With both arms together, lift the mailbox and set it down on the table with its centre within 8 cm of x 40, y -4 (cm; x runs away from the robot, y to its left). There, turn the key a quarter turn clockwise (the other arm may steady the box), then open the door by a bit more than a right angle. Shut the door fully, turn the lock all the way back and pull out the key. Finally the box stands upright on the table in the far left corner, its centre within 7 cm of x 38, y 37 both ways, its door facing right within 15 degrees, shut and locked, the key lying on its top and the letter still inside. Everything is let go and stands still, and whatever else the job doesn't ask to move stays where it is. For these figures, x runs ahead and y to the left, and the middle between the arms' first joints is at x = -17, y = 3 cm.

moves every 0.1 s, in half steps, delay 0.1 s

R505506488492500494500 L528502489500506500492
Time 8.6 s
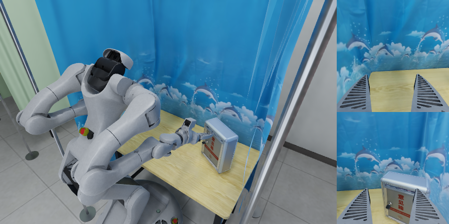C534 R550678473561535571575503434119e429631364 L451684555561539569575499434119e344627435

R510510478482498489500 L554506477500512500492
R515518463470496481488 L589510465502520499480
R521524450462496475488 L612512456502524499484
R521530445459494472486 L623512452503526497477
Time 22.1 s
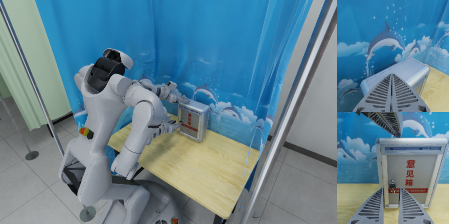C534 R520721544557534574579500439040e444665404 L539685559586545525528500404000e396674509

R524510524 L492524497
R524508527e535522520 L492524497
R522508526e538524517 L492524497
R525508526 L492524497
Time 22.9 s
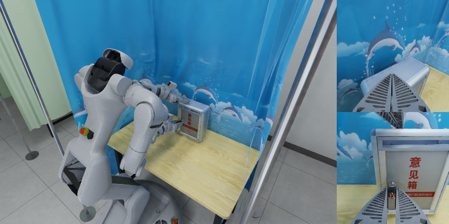C534 R526725551558535574579500439020e451669410 L539685559586545525528500404000e396674509

R504494502502500499481 L492524497
R504494502 L492524497
R504494502 L492524497
R503494503509500511490 L492524497
R503494503517500520490 L492524497
R503494500526502530490e510506484 L492524497
R502494499531502539490e513506481 L493524495
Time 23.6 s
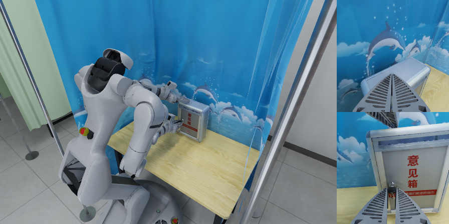C534 R525725552554534577578513439020e451669409 L539685560586545526528501404000e396674509

R503494497534500539490 L492524494
R505494496534500539490 L492524494
R505496496533502541490 L492524494
R505496496531502539490 L492524494
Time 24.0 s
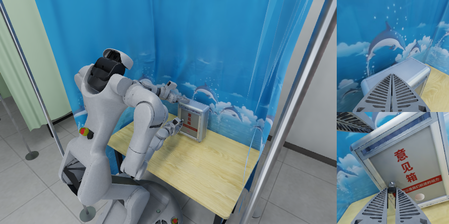C534 R525725552544530585569549447020e453670407 L539685560586545526528501404000e396674509

R505496496531502539490e510504496 L492524494
R505496496533502541490e514506498 L492524494
R507498496534502539490 L492524494
R507498496531502539490 L492524494
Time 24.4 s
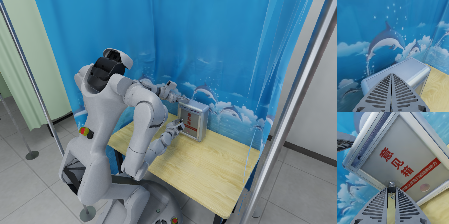C534 R525724552536522591549578462020e454671407 L539685560586545526528501404000e396674509

R509498498531502539490 L492524494
R509498498533502541490 L492524494
R509500498533502541490e525510513 L492524494
R509500498533502541490e530512514 L492524494
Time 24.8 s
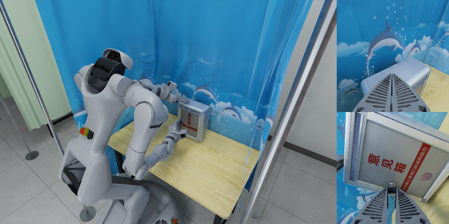C534 R524723552532510594522596483020e456672410 L539685560586545526528501404000e396674509

R509500498530500538490 L492524494
R507502499530500540490 L492524494
R507502499526500533490 L492524494
R507502499521502527490 L492524494
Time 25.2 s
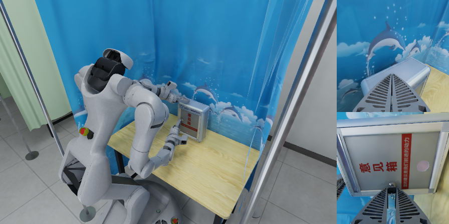C534 R524723552530497595494600505020e461673414 L539685560586545526528501404000e396674509

R507502499510502515490 L492524494
R506504498 L492524494
R506504498 L492524494
R506504498 L492524494
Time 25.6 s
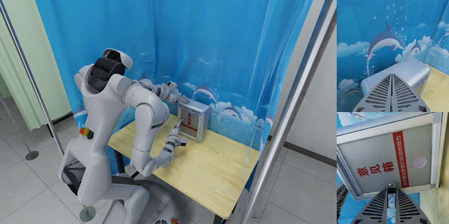C534 R525723552531493595485598512020e463674417 L539685560586545526528501404000e396674509

R505504496 L492524494
R505504496 L492524494
R505502496 L492524494
R505502496 L492524494
R505502496 L492524494
R505502496 L492524494
R505502496 L492524494
R505502496 L492524494
R505502496 L492524494
R505502496 L492524494
R505502496 L492524494
R505502496 L492524494
R505502496 L492524494
R505502496 L492524494
R505502496 L492524494
R505502496 L492524494
R505502496 L492524494
R505502496 L492524494
R505502496 L492524494
R505502496 L492524494
R505502496 L492524494
R505502496 L492524494
R505502496 L492524494
R505502496 L492524494
R505502496 L492524494
R505502496 L492524494
R499502493495502494490 L492524494
R494502487489504491490 L492524494
R490502477486502483490 L492524494
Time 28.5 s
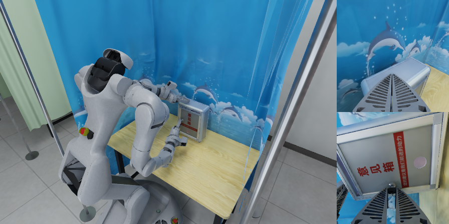C534 R525723552531495595487599510020e462674416 L539685560586545526528501404000e396674509

R489502469484500479490 L492524494
R488502452488496484490 L492524494
R485500437492492488490e498498425 L492524494
R486500420495490494490e507496417 L492524497
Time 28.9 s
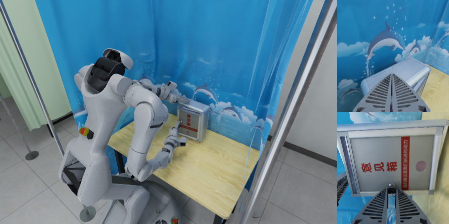C534 R522723545529500596498600501020e458672407 L539685559586545525528501404000e396674509

R492500412497488500490 L492524497
R505500408498488501490 L492524497
R514500409499488498490 L492524497
R525500412499488498490 L492524497
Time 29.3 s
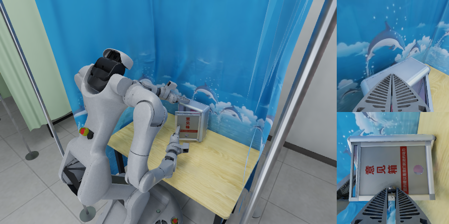C534 R521723529521501598498600499020e462672392 L539685559586545525528501404000e396674509

R530502416499488498490 L492524497
R539502423499488498490 L492524497
R545500429497486500490 L492524497
R555502439497486500490 L492524497
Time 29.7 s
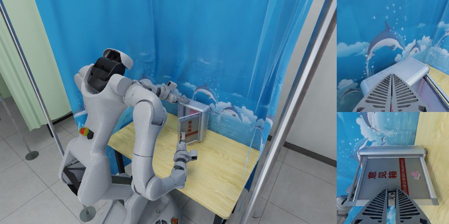C534 R531722511513502599498600499020e473671381 L539685559586545525528501404000e396674509

R559502446499486498490e572502488 L492524497
R564502458499486498490e576504503 L492524497
R566502466497486500490 L492524497
R558502479497488500490 L492524497
